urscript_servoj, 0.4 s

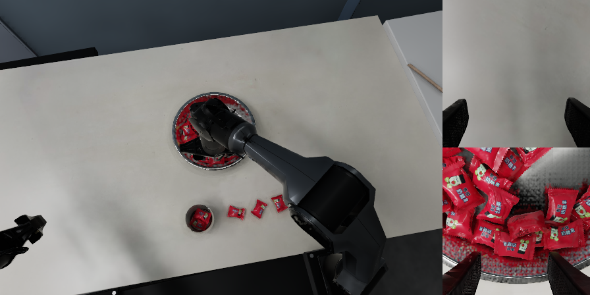R joints 35 119 -87 1 63 35, 329 -62 62, -2 -1 -100, -5 -100 2, 57. L joints 24 54 -43 -1 60 -7, 202 367 160, 42 4 -91, 40 -90 14, 84. Camera 115 -43 760, 31 -5 -95, -18 -98 -1
servoj([0.6093, 2.0757, -1.5226, 0.0240, 1.1050, 0.6188]) # right
rq_move(110) # right
servoj([0.4172, 0.9389, -0.7566, -0.0260, 1.0466, -0.1284]) # left
rq_move(41) # left

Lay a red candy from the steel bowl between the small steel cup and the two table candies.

servoj([0.6124, 2.1018, -1.4608, 0.0254, 1.0180, 0.7122]) # right
rq_move(124) # right
rq_move(40) # left
